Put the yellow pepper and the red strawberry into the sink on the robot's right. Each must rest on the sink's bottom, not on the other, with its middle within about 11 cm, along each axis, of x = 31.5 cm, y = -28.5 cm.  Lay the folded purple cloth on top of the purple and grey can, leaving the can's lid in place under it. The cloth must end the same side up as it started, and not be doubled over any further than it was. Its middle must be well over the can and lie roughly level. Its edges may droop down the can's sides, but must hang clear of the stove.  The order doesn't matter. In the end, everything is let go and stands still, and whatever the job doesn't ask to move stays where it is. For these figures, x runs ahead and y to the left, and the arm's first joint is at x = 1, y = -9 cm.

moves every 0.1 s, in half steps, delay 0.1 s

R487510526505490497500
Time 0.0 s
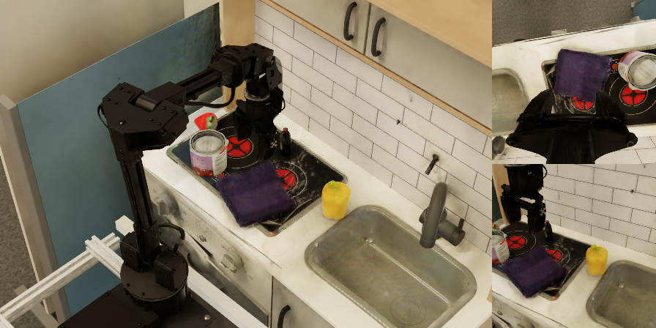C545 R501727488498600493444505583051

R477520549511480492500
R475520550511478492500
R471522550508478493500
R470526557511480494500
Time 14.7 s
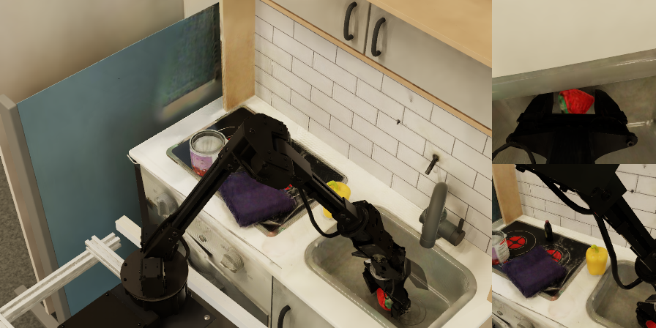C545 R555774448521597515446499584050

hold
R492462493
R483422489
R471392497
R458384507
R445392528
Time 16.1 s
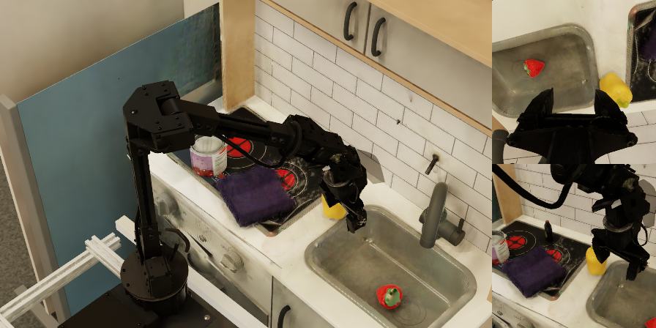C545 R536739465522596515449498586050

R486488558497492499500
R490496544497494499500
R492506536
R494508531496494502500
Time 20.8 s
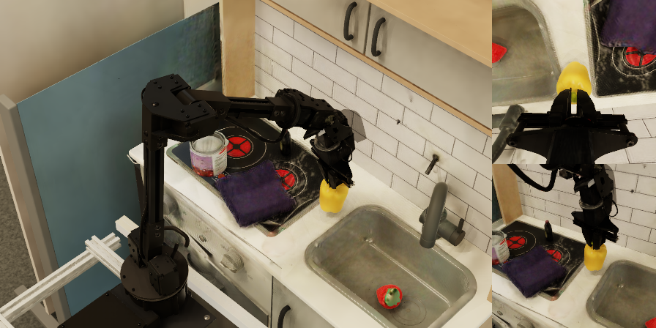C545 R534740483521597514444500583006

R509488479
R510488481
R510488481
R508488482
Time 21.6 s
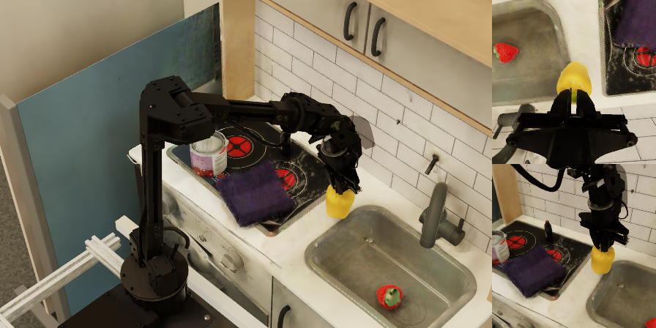C545 R536739479521597514445500583005

R503494496
R504492495
R503494496
R501496497
hold
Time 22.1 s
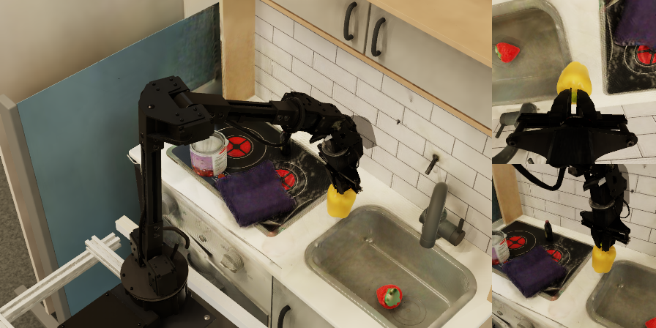C545 R536738478521597514446499584005

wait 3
R511504474
R520510446
R526524431
R526536431
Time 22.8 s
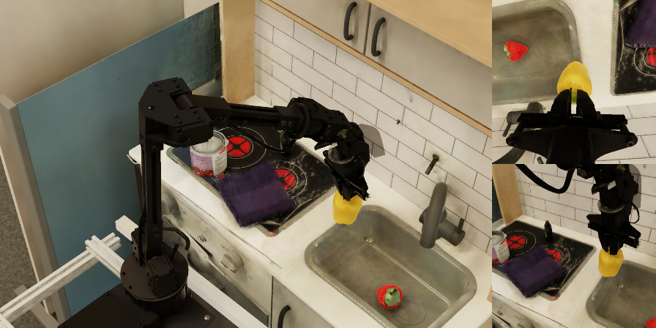C545 R539738473521596516443499583005

R521536447
R512552464
R506562478
R500562487
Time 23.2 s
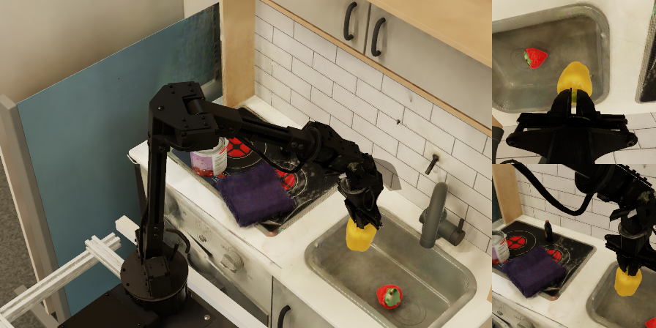C545 R544745464523596516445500583005

R500548491
R497540495
R498536496
R496532497
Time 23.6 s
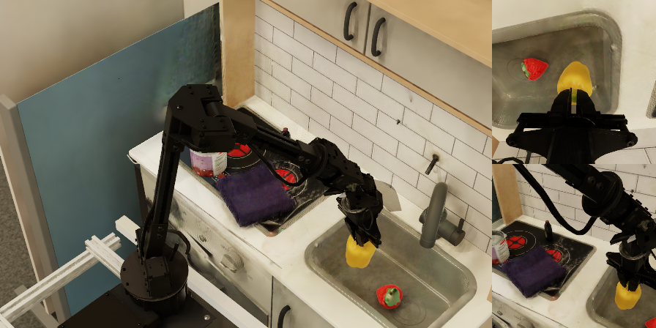C545 R544753463523596516445499584005

R497526499
R497524499
R497524499
R496524497
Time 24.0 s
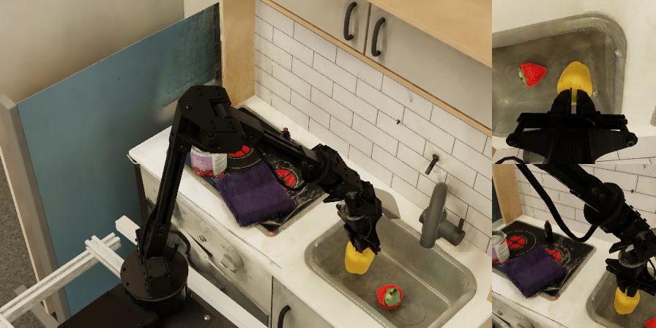C545 R544756463522596516445499584005

R497524499
R497518499
R496512500
R496510497
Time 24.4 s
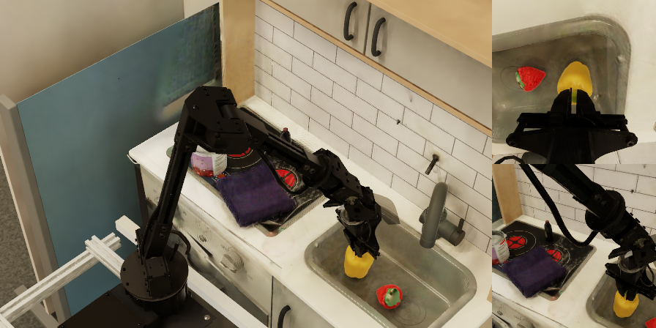C545 R544759463522596516445499584005

R496508497
R497506499
R497508499
R499506498
R497504499
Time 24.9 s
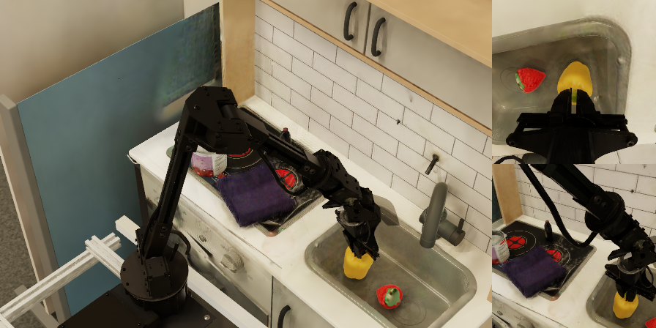C545 R544759463522596515445499584005

hold
hold
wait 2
R500500500500500500540
R501500502500500500540
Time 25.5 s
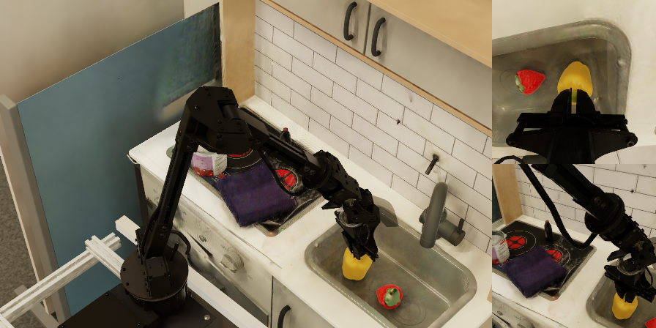C545 R544760462522596515445499584010

R503500501500500500536
R500500500500500500516
R500502500500500500505
hold
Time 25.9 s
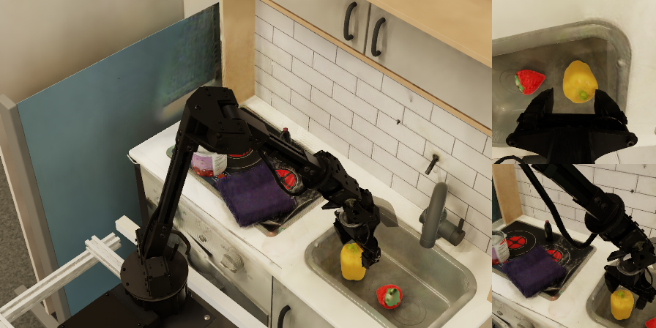C545 R544760462522596515445499584050

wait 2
R486470508501500502500
R473442517502500504500
R453446530503500510500
R442464536502498512500
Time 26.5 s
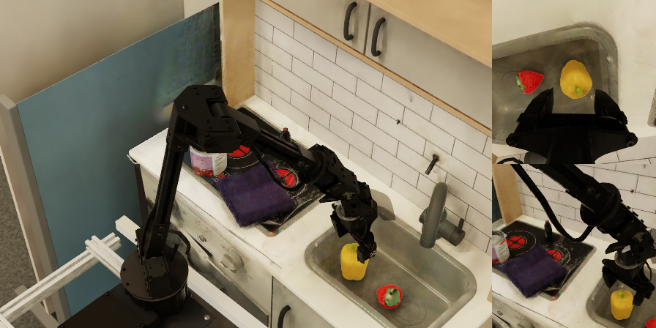C545 R541755463519597516449496586050

R435478540503496514500
R433484541503496514500
R433484544504498516500
R431486545504498516500
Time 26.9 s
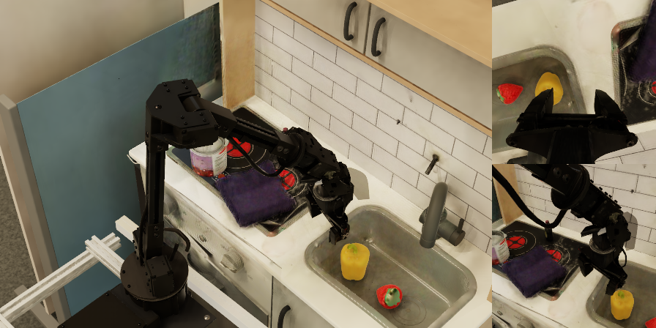C545 R529751469509598518451489586050

R431488545504498516500
R433490541504498516500
R442490536505496513500
R452492529503496510500
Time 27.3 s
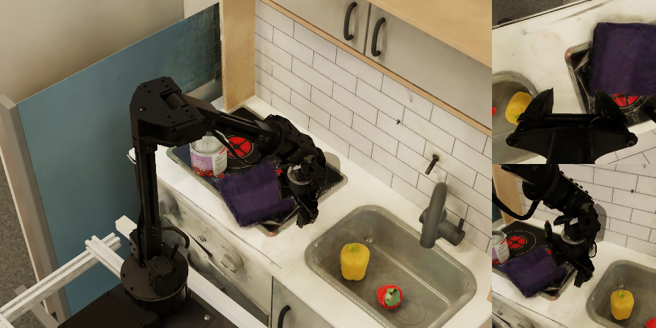C545 R517749477499598521454481587050

R461498521502498508500
R467504518502498508500
R474506514502498508500
R477504512501498506500
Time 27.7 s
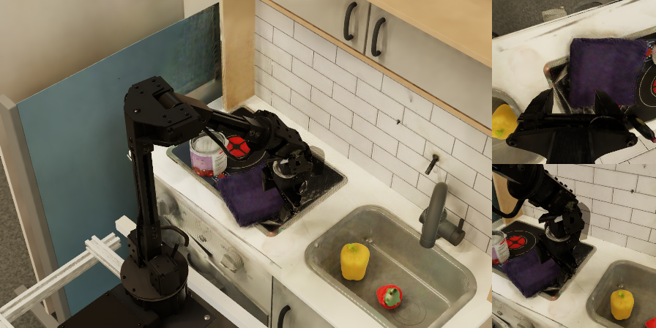C545 R510750481493597523456476586050

R481504511
R481504511500498504500
R481506511
R481506511500500504500
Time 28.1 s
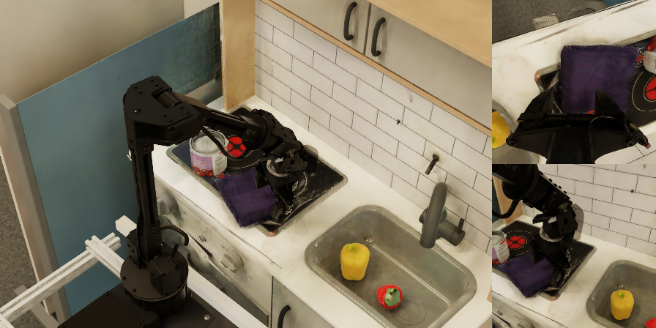C545 R508750482491597524456475586050

R486504508
R491502505
R495502503
R495502503
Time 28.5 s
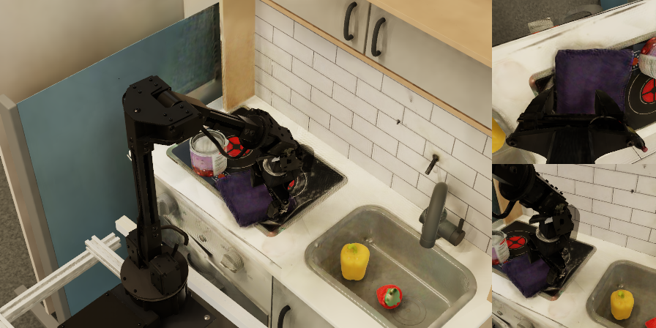C545 R506751483489597524456474586050

R496502502
hold
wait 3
R502506499
R504510498
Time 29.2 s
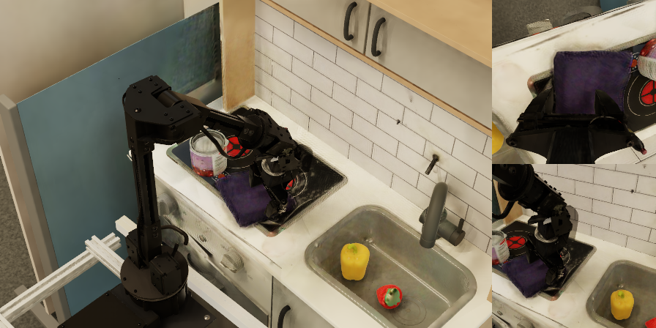C545 R506751484489597524456474586050

R504514498
R502512499
R502512499
R502512499
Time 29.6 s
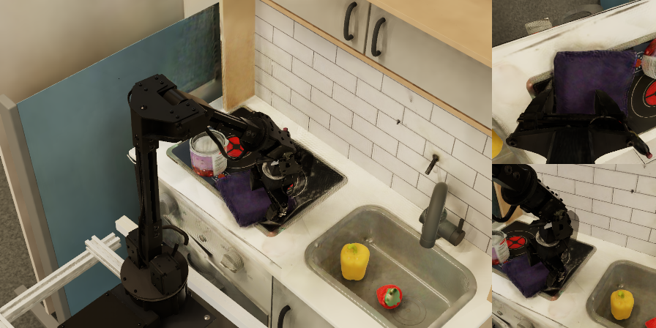C545 R506754484489596524457474586050

R501514497
R501512497
R501512497
R502514499
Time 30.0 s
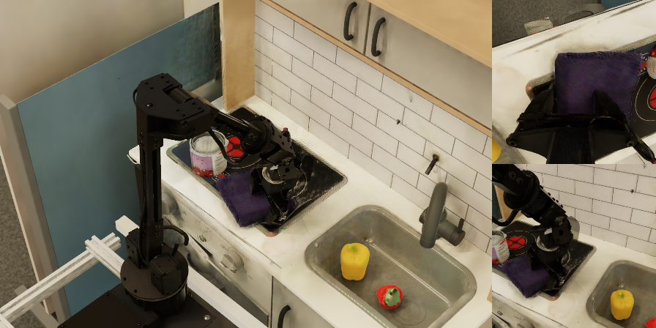C545 R506756484489596524457474586050

R502514499
R500500500
R500500500500500500500
hold
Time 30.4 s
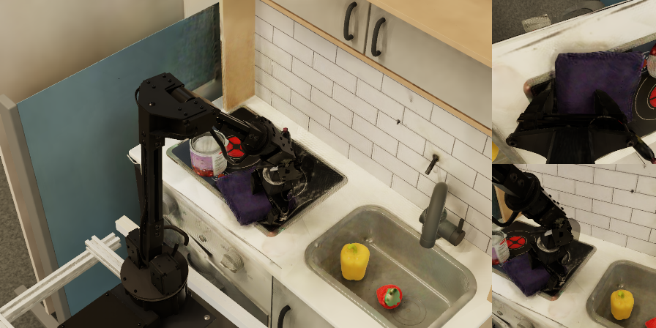C545 R506756485490596525457473586050

hold
R499502498500500500460
R499502498500500500460
R501502497497498499462
R500506496498498501476
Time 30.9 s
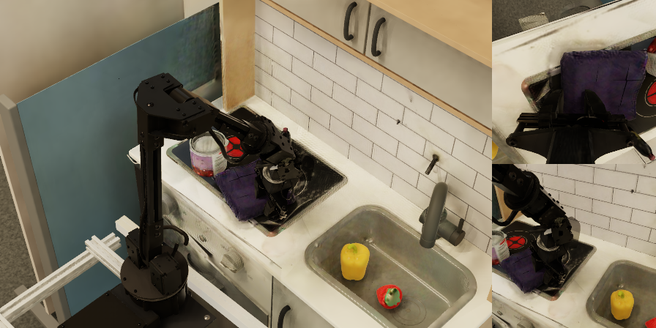C545 R507756485490596527458472586022

R499506494498498501480
R497506495496498502483
R498506496496498502486
R498506496498498501488
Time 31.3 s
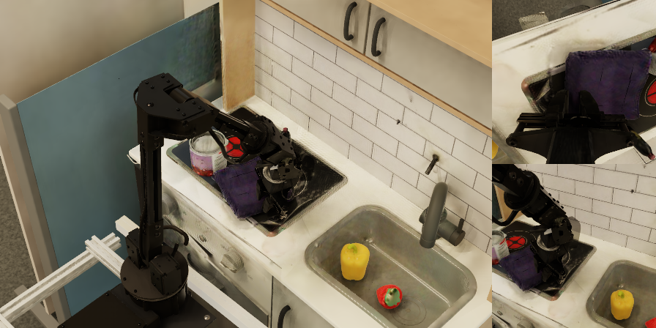C545 R507756485490596527458472586012

R500504496498498501488
R498504496498500501489
R496470502
R493436508
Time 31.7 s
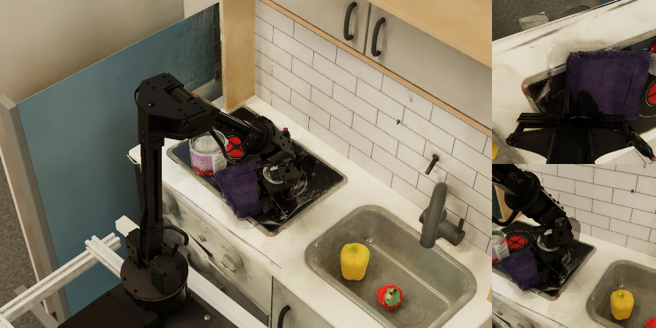C545 R506756485490596526458472587012

R488414527
R487404548507498492490
R481408553507494492490
R477414554506494494490
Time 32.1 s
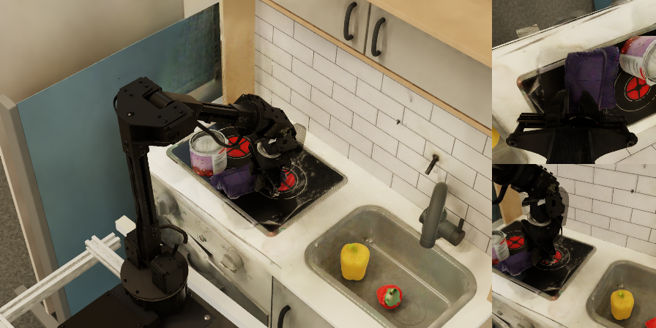C545 R503743489487597522460475588011

R485444535507496496490
R495472516507496496490
R500484504
R500484504
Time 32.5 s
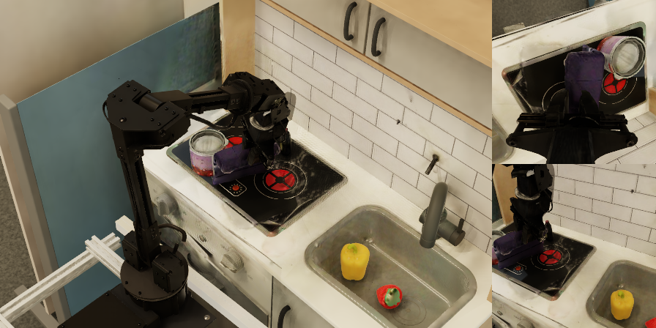C545 R501736494488597523458474587011

R500484504
R499484503
R500486504
R499492503
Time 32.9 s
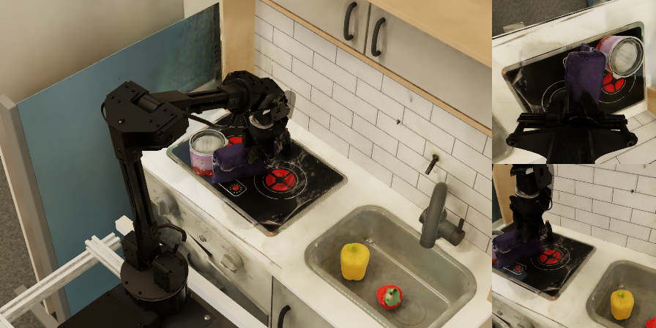C545 R501735494488596524457473586011

R498496501
hold
hold
hold
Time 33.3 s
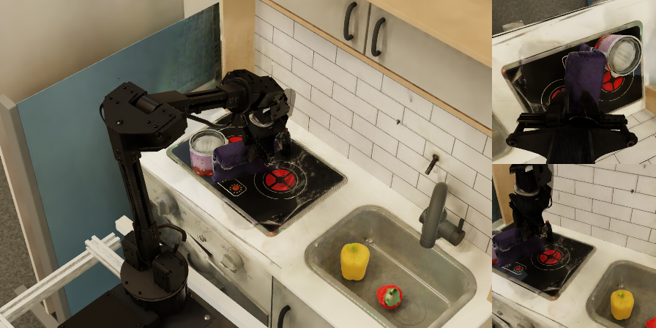C545 R501735494489596524457473586011

hold
R500470500
R500440500
R497422511
R491418516
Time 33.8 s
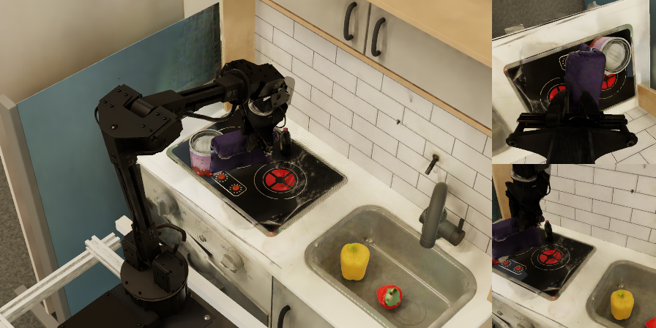C545 R500727494487596524458473586011

R470448532
R454480546
R451498543
R450500546
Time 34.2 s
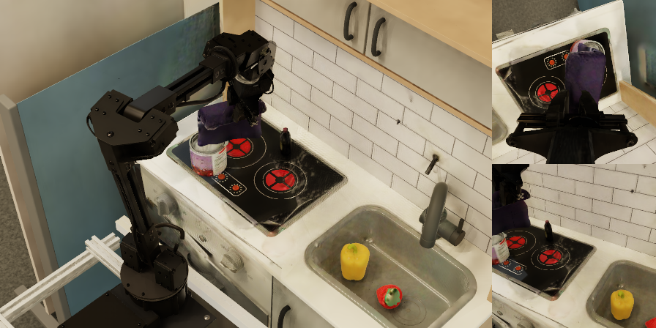C545 R493717500488596525459472587011

R451502552
R454506550
R459530541
R461552537
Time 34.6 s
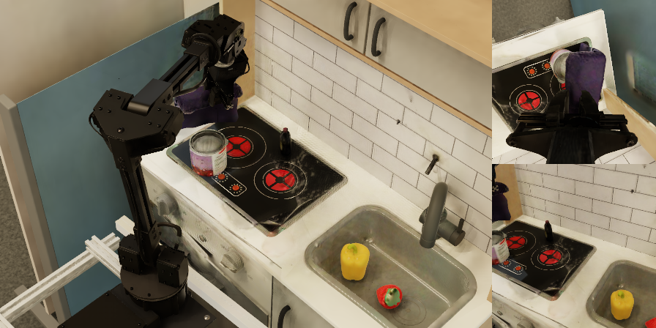C545 R484717509488596525458472586011

R474542523
R500542487
R524544460
R526538456
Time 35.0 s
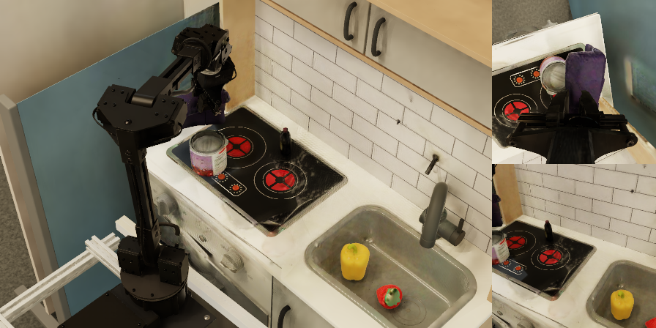C545 R480725511488596524455473585011

R531530460502506499490
R531532460502506499490
R526528465501508502490
R520528478503506501490
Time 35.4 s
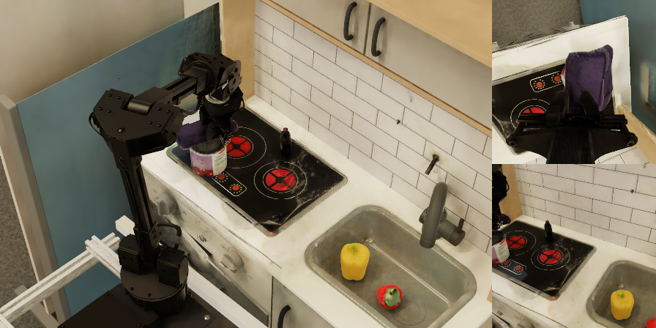C545 R484732502488597522453475585011

R516530484502506499490
R513528486
R511524492
R509516495
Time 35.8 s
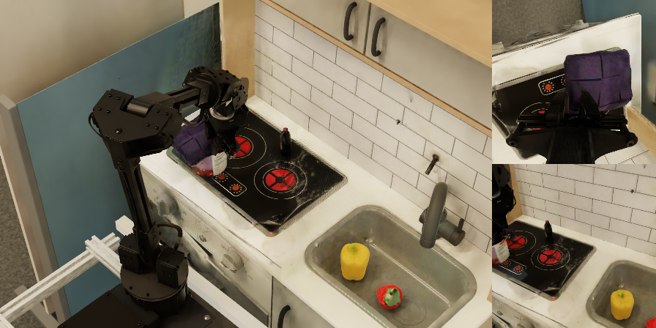C545 R486737499489597524454474585011

R509514495
R507518496
R507522496
R507522496
